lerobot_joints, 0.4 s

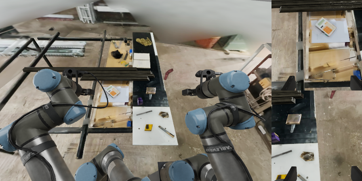R joints -77 -53 -111 -78 83 14, 364 -340 479, 49 -4 -87, -6 -100 1, 88. L joints -50 -53 -111 -83 73 38, 377 286 474, 49 -1 -87, -3 -100 0, 88. Camera -41 10 1027, 62 -3 -78, -2 -100 2
{"right_j1.pos": -76.7, "right_j2.pos": -53.2, "right_j3.pos": -111.4, "right_j4.pos": -78.3, "right_j5.pos": 82.5, "right_j6.pos": 14.2, "right_grip.pos": 100, "left_j1.pos": -49.9, "left_j2.pos": -53.0, "left_j3.pos": -111.3, "left_j4.pos": -83.1, "left_j5.pos": 72.5, "left_j6.pos": 37.7, "left_grip.pos": 100}

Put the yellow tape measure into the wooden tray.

{"right_j1.pos": -90.3, "right_j2.pos": -53.4, "right_j3.pos": -111.4, "right_j4.pos": -78.5, "right_j5.pos": 81.6, "right_j6.pos": 16.0, "right_grip.pos": 100, "left_j1.pos": -73.8, "left_j2.pos": -54.2, "left_j3.pos": -120.1, "left_j4.pos": -74.3, "left_j5.pos": 83.9, "left_j6.pos": 19.8, "left_grip.pos": 92}
